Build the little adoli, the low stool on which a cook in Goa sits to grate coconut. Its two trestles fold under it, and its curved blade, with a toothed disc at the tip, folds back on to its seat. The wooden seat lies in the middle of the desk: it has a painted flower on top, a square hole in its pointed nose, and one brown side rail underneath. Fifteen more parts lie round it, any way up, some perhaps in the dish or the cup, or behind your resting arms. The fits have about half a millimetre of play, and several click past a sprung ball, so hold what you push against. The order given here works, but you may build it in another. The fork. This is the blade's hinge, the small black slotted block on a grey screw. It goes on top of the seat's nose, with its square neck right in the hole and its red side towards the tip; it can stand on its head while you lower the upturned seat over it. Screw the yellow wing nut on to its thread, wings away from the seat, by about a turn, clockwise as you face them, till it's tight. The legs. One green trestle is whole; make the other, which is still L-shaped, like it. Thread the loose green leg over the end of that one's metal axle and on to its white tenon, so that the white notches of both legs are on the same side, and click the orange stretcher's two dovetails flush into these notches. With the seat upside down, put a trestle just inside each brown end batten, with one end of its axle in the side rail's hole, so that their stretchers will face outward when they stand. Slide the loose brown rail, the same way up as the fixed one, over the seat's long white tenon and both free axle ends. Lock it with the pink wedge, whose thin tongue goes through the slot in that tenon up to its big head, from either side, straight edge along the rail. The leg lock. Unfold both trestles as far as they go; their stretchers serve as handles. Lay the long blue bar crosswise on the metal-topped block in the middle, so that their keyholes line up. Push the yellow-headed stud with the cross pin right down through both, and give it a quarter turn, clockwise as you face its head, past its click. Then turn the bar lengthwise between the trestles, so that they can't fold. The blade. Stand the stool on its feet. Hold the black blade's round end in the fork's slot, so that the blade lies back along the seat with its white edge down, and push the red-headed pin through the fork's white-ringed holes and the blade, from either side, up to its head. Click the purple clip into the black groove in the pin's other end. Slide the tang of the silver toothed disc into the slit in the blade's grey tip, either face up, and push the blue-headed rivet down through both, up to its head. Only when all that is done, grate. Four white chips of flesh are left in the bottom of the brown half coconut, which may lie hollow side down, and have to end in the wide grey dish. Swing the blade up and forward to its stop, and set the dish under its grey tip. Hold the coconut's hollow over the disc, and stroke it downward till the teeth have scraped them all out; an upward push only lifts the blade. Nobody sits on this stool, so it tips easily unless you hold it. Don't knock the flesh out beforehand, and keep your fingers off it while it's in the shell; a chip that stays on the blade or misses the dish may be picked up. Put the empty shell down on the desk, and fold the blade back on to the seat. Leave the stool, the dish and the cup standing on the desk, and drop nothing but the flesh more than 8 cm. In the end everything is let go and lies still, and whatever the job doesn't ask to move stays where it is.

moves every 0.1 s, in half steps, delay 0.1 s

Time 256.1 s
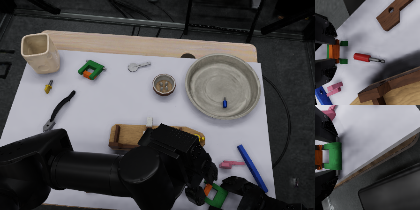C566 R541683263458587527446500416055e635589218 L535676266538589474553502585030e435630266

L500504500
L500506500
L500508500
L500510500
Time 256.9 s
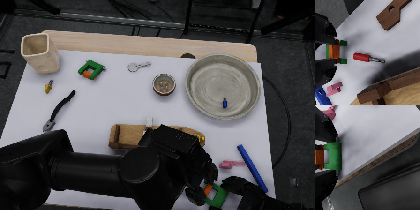C566 R541683263458587527446500416055e635589218 L535676266539589474553501585030e435631266

hold
L502498498
L502494498
L502494500
L502496500
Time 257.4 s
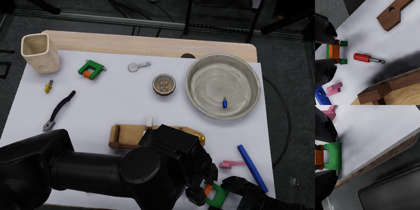C566 R541683263458587527446500416055e635589218 L535676266538589474553502585030e436631266

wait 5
L502496502
L506496504502502500490
L506496504
L504498502
hold
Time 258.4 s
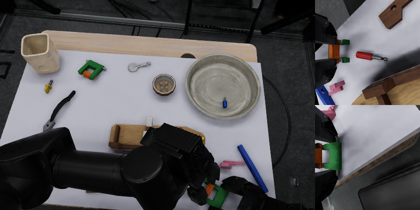C566 R541683263458587527446500416055e635589218 L536675266538589474554501584030e437630267

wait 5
L498504502
L498506502
L498506500
L498504500
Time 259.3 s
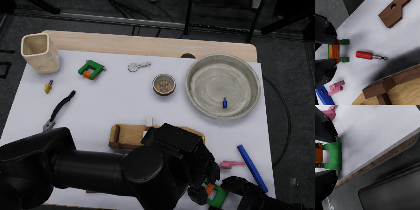C566 R541683263458587527446500416055e635589218 L537675266538589474554501584030e437630267

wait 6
L500502500
L500504500
L500504500
L500504502
L500506502
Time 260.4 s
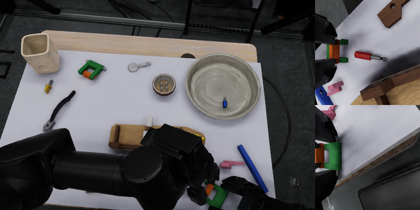C566 R541683263458587527446500416055e635589218 L536676266538589475554501584030e436630267

L498508502
L500500500
hold
hold
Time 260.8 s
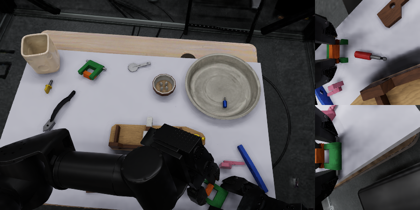C566 R541683263458587527446500416055e635589218 L536676266538589474554501584030e436630266

hold
hold
L500498500
L500496500
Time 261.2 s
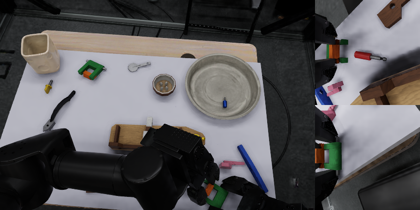C566 R541683263458587527446500416055e635589218 L536676266538589475554501584030e436630266

L498496502
L496498502
L496498502
hold
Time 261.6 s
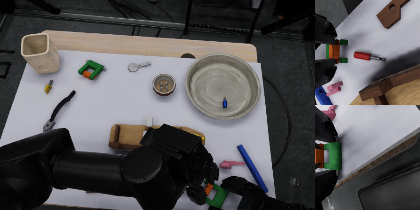C566 R541683263458587527446500416055e635589218 L536676266538589475554501584030e436630267

hold
hold
hold
hold
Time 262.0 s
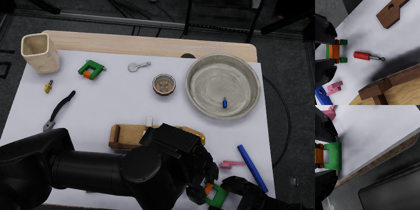C566 R541683263458587527446500416055e635589218 L536676266538589475554501584030e436630267

hold
L500500498
L500502496498498500490
hold
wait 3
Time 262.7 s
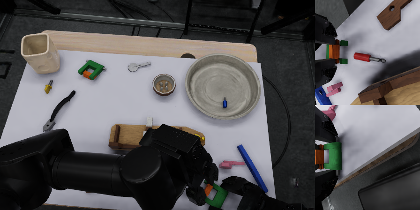C566 R541683263458587527446500416055e635589218 L536676266538589474553502584030e436630266

L500500502
L500500502500502502490
hold
hold
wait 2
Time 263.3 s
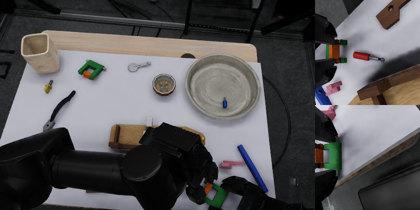C566 R541683263458587527446500416055e635589218 L536676266537589474554502584030e436630267

hold
hold
hold
L502500500502500498490
L502500498
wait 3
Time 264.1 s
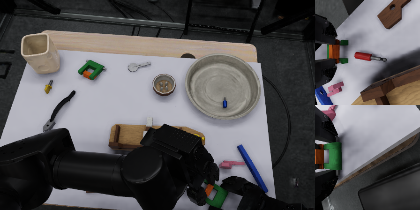C566 R541683263458587527446500416055e635589218 L536676266538589474554501584030e436630267

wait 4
L498500502500498500490
L498500504498498500490
hold
hold
hold
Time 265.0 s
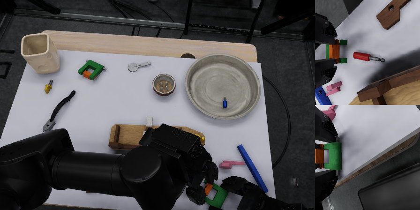C566 R541683263458587527446500416055e635589218 L536676266538589474553501585030e436631266

hold
hold
hold
hold
L500500498
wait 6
L500502500
L500504500
L500506500
L500506500
L500506502
L500508500
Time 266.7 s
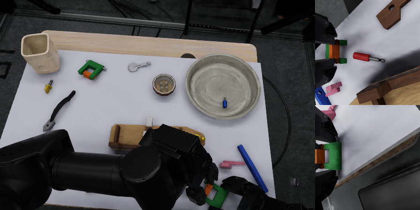C566 R541683263458587527446500416055e635589218 L536677266538589474553502585030e436631266

L500508500
L498506500
L498504502
L498504502
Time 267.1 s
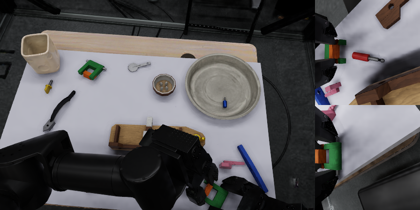C566 R541683263458587527446500416055e635589218 L536677266539589474553501585030e436631266

hold
hold
hold
hold
hold
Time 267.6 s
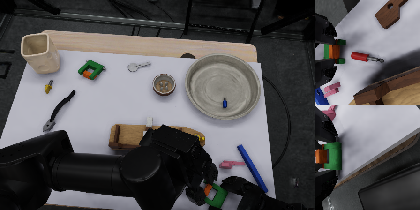C566 R541683263458587527446500416055e635589218 L536678266538589474554502584030e435631265

hold
L500504500
L500506500
L500508500
L500506500
L498506500
L500500500
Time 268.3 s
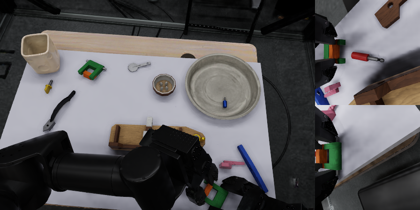C566 R541683263458587527446500416055e635589218 L536678266539589474554501584030e435631265

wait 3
L500500500500500500516
L500500500500500500516
L500500500500500500514
L502500498500500500507
hold
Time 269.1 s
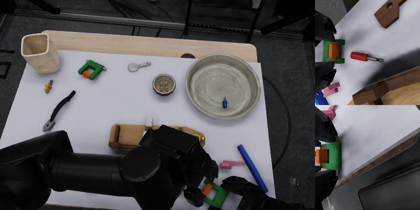C566 R541683263458587527446500416055e635589218 L536678266538589474553501584043e435631265

hold
hold
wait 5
R500500500500500500516
R500500500500500500516
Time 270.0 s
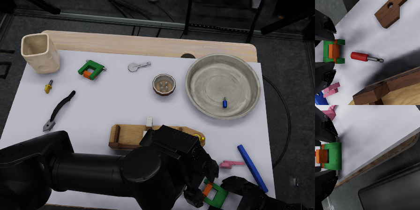C566 R541683263458587527446500416055e635589218 L536678266538589474553502585045e436631265

R500500500500500500514
R500500500500500500508
hold
hold
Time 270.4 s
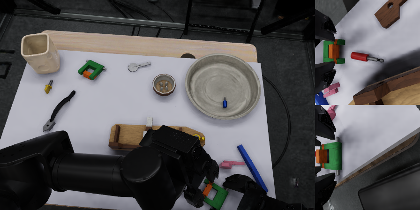C566 R541683263458587527446500416070e635589218 L536678266538589474553502585045e436631265

hold
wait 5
L500504500500502498527
L500508500500502496527
L498510500498500498520
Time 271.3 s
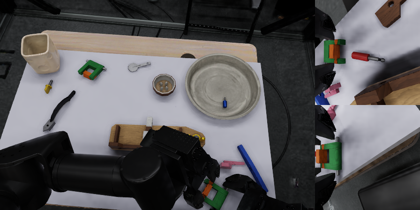C566 R541683263458587527446500416070e635589218 L536678266539588474554501584056e435632265

L498510502498498498509
L500508502
L498508502498500498500
L498508502
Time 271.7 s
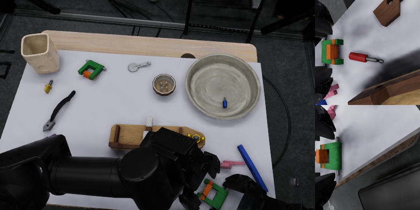C566 R541683263458587527446500416070e635589218 L536680265541587473554500584071e434633263

L498508504
L500506502
L502506500
L502508498
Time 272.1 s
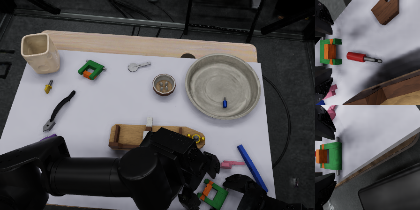C566 R541683263458587527446500416070e635589218 L536681266541587473554500584071e434634262

L502508498
L502508498
L504508498
L502506498
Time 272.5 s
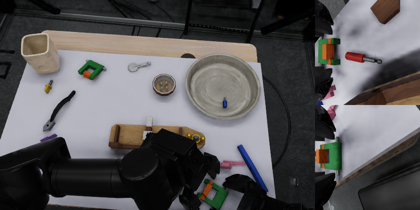C566 R541683263458587527446500416070e635589218 L537683265541587473554500584071e434634262

hold
hold
hold
L500500500500500498460
L500500502500500498460
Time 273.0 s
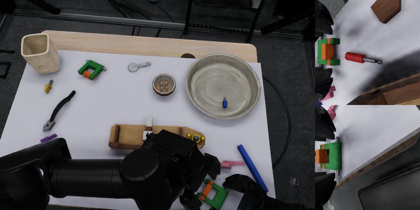C566 R541683263458587527446500416070e635589218 L537683265541587473554500584069e434634262

L498500502500500500460
L498500504500500500460
L498500502500500500460
L498500502500500500460
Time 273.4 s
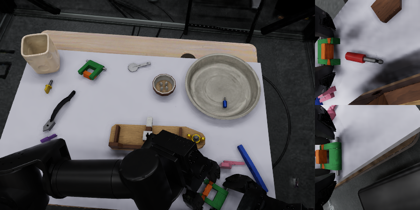C566 R541683263458587527446500416070e635589218 L537683265542587473555500584055e434634262

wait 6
L480474495
L461446488
R504504500 L462454490
R520514501498502494500 L470474494
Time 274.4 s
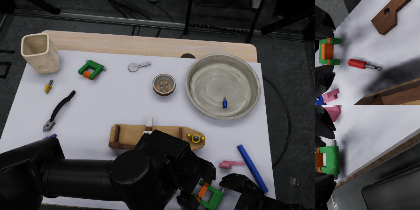C566 R537680263455585527447498415072e635589218 L533678263542587473555500584055e430633262

R530520500498502492500 L468484492
R536522502499502490500 L464486490
R544526502499504486500 L462490490
R550530503499504484500 L461492488
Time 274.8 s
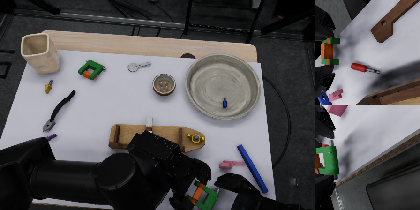C566 R534678263451583526448496414073e635590219 L529674262543586474555497584056e426632261

R554532507499504484500 L459492488496498506490
R558534509499506484500 L457494488496498506490
R558532511499506484500 L459494488496500504460
R565536513501506482500 L500500500500500500460
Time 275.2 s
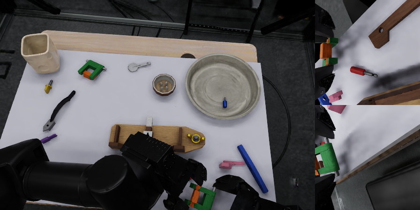C566 R532678261450583525449495414072e635590219 L525672261544586475554497584059e423631261

R561534513501506482500 L500500500
R577542518501508478500 L506502502500500500514
R565536513501508482500 L504504498
R549526512501506488500 L502502496498502502496
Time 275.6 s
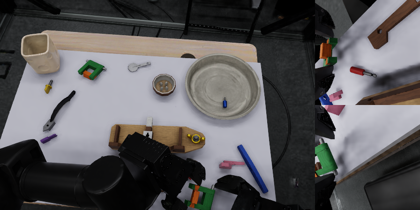C566 R541683264459587527446500416071e635590219 L525672262544586475554497584067e422631260

L502502498500500500491
L502500498500500500491
hold
hold
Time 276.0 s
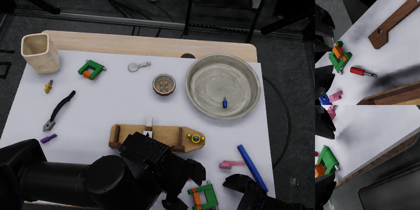C566 R541683263458587526446499416071e635589218 L526673262544586475554497584059e422631260

hold
R500496498500496500500 L492492500500500500508
R502490498500492500500 L484482499500500500508
R504486500502490498500 L480478503500500500506
R502486500502492498500 L480478505
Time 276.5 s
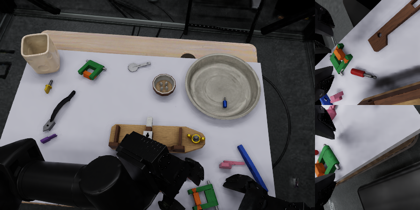C566 R542682263457587524449499414071e636588217 L524671261543586474555497584065e421630261

R500486498502492500500 L480478505
R502484500502490500500 L480476505
R502490502502494500500 L486484503
R500494504502494500500 L486486503
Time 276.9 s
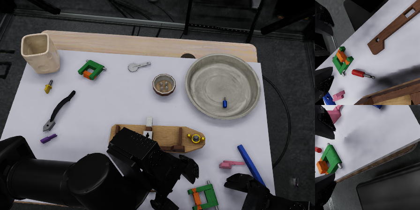C566 R542679262456587523454500411071e636587216 L520666262543586474555497584066e417628261

R496496500500490500500 L484482501
R498496502500488500500 L484480505
R496496504502490500500 L484482505
R498498504502492500500 L484484503
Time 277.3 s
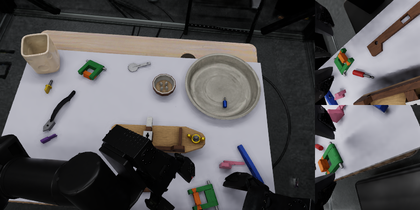C566 R542679262454587519460499408071e636586216 L517663262543586474555498584066e415627261

R498498502500492500500 L486486503
R498498502500492500500 L488486503
R498498504502494500500 L490488503
R498498504502494500500 L492488502
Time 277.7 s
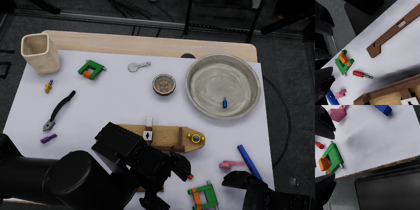C566 R541679262453587517465500406071e636586216 L514661262543586474555497584066e413625261

R498498502 L492492502
R494496502500484500500 L496496502
R492494502500474500500
R494494504502476500500
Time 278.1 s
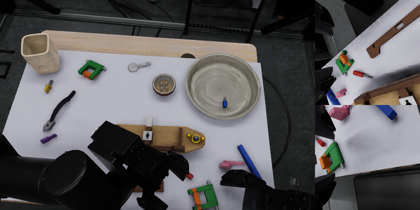C566 R540678262452587512474499403071e636587217 L513660262543586475554497584066e413625260

R494494504502478500510
R492496502500478500510
R492494504500478500509
R494496502502484500505
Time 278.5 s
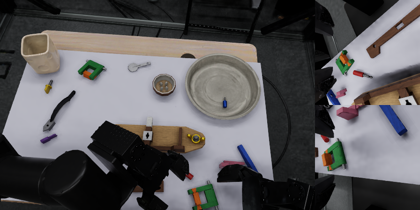C566 R539677262450587504491500400078e635587219 L513659262543586475554497584066e413625260

R496496504502484500500
R494496500500478500500
R492496504500478500500
R494496504500486500500
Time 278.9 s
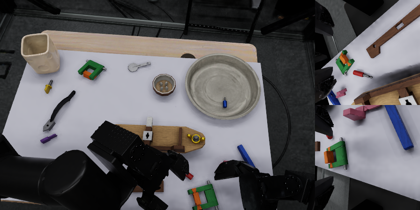C566 R538676262450587497505500400081e635588222 L513659262543586475554497584066e412625260

R496496504502484500500
R494496502502478500500
R492496502500476500500
R496496504500484500500
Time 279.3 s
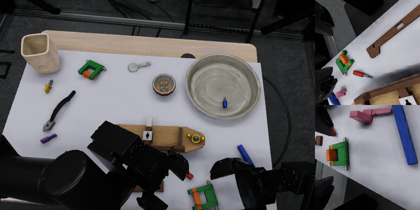C566 R537675262451587491519500402081e634589224 L513659262543586475554497584066e412625260

R498498504
hold
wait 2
R492512504502500498491
R488522503502500496491
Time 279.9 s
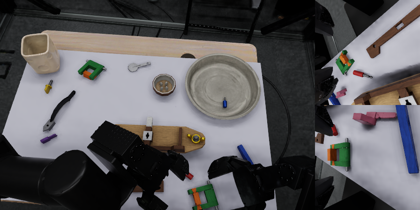C566 R536676263452587489524501403081e633590226 L513659262543586475554497584066e412625260

R488522499500498496492
R492518500498500498495
R494514500
R494514496
